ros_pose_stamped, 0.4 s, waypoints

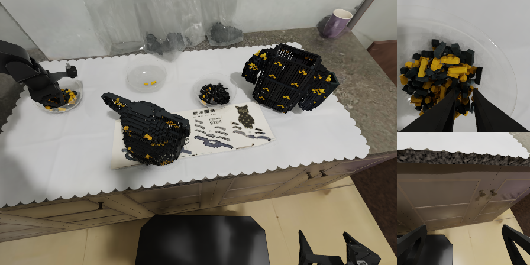R 219 -285 -1, 85 -12 -52, -3 -98 17, 99. L 596 495 32, 1 0 -100, -81 -59 -1, 22. Base. Camera 218 26 502, 50 0 -87, 2 -100 1
right_pose: {position: {x: 0.2187, y: -0.2853, z: -0.0013}, orientation: {x: 0.870, y: 0.029, z: 0.484, w: 0.084}}
right_gripper: {position: 0.0989}
left_pose: {position: {x: 0.5957, y: 0.4950, z: 0.0318}, orientation: {x: -0.891, y: 0.454, z: -0.006, w: 0.002}}
left_gripper: {position: 0.0223}
base: {forward: 0.0000, left: 0.0000, turn_left: 0.000}

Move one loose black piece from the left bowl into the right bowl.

right_pose: {position: {x: 0.2188, y: -0.2852, z: -0.0012}, orientation: {x: 0.870, y: 0.030, z: 0.485, w: 0.084}}
left_pose: {position: {x: 0.5959, y: 0.4964, z: 0.0307}, orientation: {x: -0.892, y: 0.452, z: -0.005, w: 0.003}}
left_gripper: {position: 0.0226}
